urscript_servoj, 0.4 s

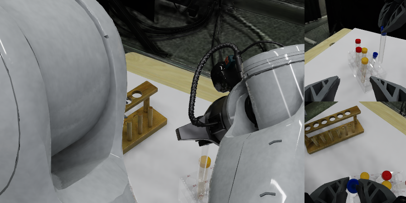R joints -114 -54 108 -128 -6 52 68, 320 -223 220, 38 46 -80, 73 -68 -5, 15. L joints 105 -67 -64 -121 1 27 -33, 315 -64 211, 42 -80 -42, -88 -47 1, 37. Camera -148 -386 752, 63 36 -69, 49 -87 0
servoj([-1.9823, -0.9404, 1.8929, -2.2319, -0.1088, 0.9018, 1.1821]) # right
rq_move(207) # right
servoj([1.8355, -1.1717, -1.1216, -2.1069, 0.0204, 0.4765, -0.5846]) # left
rq_move(136) # left

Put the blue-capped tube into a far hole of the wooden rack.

servoj([-1.7396, -0.9182, 1.6857, -2.0935, -0.0348, 0.8121, 1.2644]) # right
rq_move(255) # right
servoj([1.8140, -1.1918, -1.0927, -2.1088, 0.0380, 0.5030, -0.5749]) # left
rq_move(139) # left
